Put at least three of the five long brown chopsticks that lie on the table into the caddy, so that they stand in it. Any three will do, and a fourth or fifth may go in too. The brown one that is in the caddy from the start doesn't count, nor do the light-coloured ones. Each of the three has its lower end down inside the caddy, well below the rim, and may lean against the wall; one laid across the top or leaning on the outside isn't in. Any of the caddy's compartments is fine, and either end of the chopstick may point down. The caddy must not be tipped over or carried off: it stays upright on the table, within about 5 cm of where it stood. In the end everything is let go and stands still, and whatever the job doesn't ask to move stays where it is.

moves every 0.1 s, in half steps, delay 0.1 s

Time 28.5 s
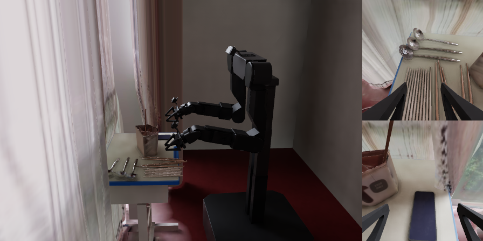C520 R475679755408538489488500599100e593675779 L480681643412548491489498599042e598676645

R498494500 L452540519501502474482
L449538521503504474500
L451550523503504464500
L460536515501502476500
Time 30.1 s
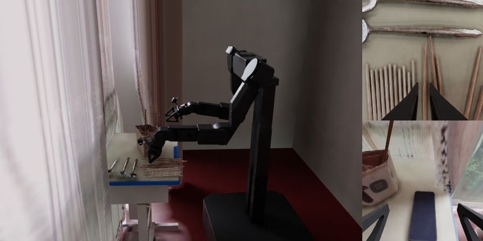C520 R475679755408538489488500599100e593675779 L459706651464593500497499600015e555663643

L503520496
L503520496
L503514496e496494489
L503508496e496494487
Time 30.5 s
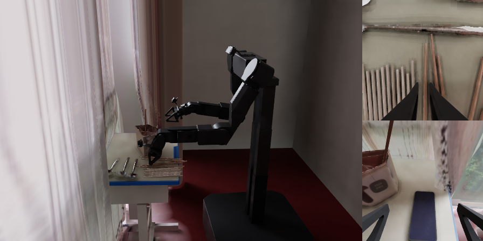C520 R475679755408538489488500599100e593675779 L460709652465594500497499600015e555663643

L501502496
L499502484
L499502485
L500502488
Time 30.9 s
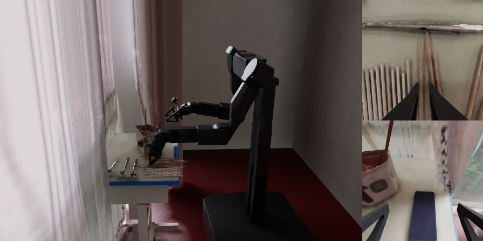C520 R475679755408538489488500599100e593675779 L460710653465594500498499600015e555663643

L498498491
L496496497
hold
hold
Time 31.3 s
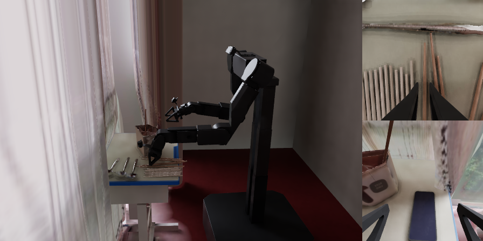C520 R475679755408538489488500599100e593675779 L459709651465594499497500600015e554663642

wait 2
L502506500
L502510500
L502512500
L502512500
L502512500
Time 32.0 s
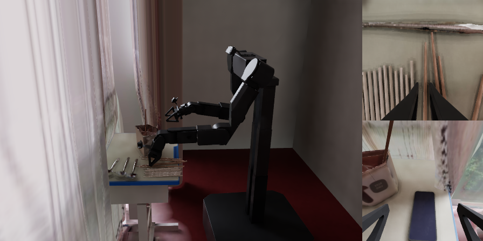C520 R475679755408538489488500599100e593675779 L459711651465594499497500600016e554663642

L502512500
L500512502
L502512502
L500510502
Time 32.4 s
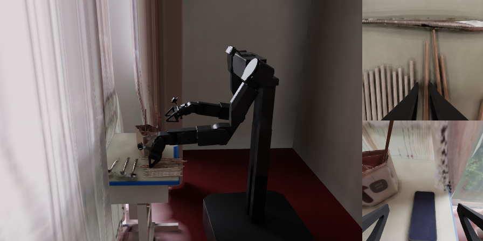C520 R475679755408538489488500599100e593675779 L460713651465594499497500600016e554663642

L502510502
L502514502
L506518503
L507518503501502496485
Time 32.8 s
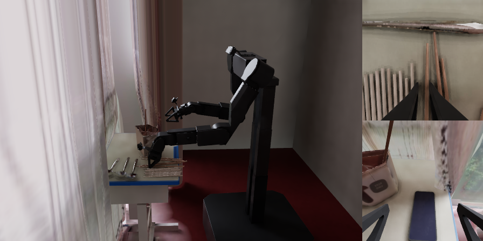C520 R475679755408538489488500599100e593675779 L459713651464593499497500600016e554662642

L509518504501502496485
L511516508501502496495
L510516510
L510516510
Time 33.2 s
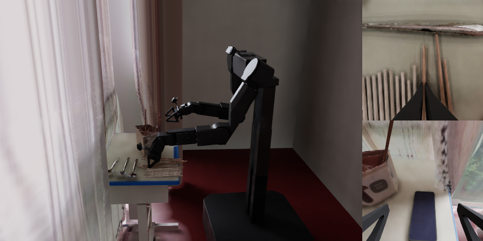C520 R475679755408538489488500599100e593675779 L458713650464593499497500600003e553662641

L510516510
L511490506502500500498
L511466506501500504498
L507436507501500518498
L495412505500500531498
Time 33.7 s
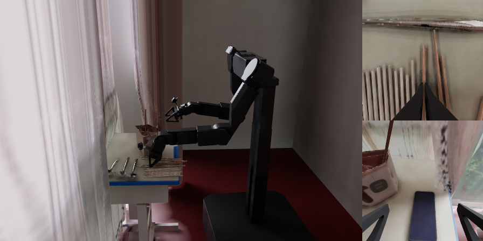C520 R475679755408538489488500599100e593675779 L460711651464593499497499600003e555663642

L494434499499500524498
L497466493500500512498
L503490494
L503494494
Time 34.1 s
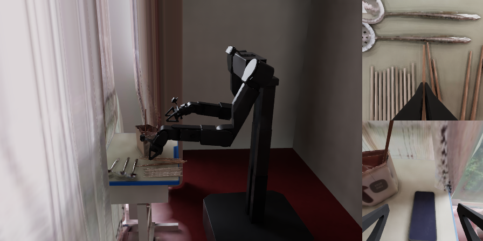C520 R475679755408538489488500599100e593675779 L459702652454589500498499600003e559665641

L503494496
L503494496
L503496496
L501496496
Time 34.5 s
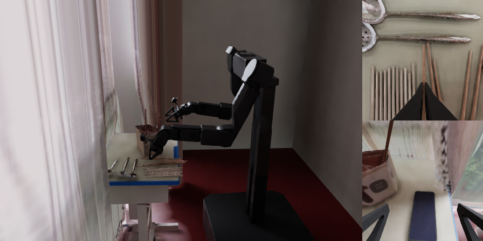C520 R475679755408538489488500599100e593675779 L459702652453588500498499600003e559665641

hold
hold
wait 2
L494456509499502514498
L491410517501504527498
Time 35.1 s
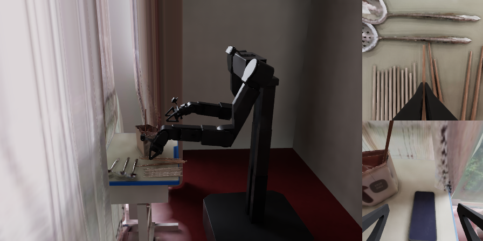C520 R475679755408538489488500599100e593675779 L459700651452588500498499600003e560666641

L483380527503506537498
L477374532503508539498
L478382541503508537498
L478388549503508535498
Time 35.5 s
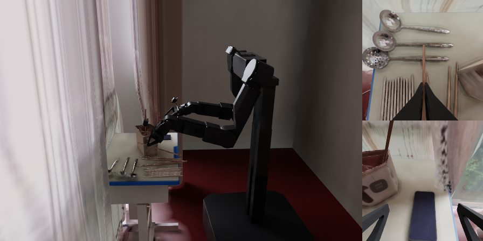C520 R475679755408538489488500599100e593675779 L456680655434575502501498600003e562667642

L477392559504510533498
L473390568505510536498
L468386571503510537498
L464380572503510537498e460482517
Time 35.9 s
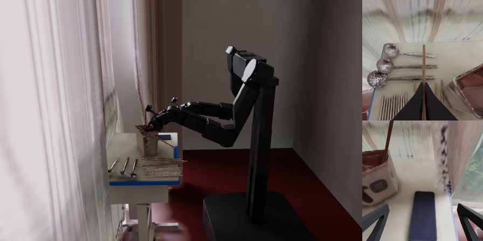C520 R475679755408538489488500599100e593675779 L452661663419558507506496600003e561667644

L463382576503510537498e454478516
L463388578501510537498
L461400586503510535498
L460408594503510535498
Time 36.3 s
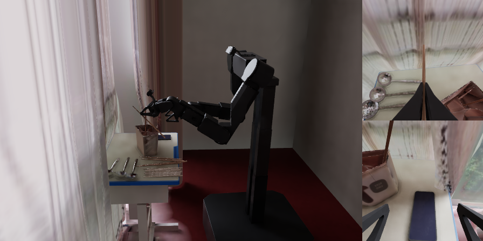C520 R475679755408538489488500599100e593675779 L446641674407535512512497599003e554664648

L460438590501508529498e453472524
L459472584500508520498e459472514
L469496567498508512498
L472528550500506512498
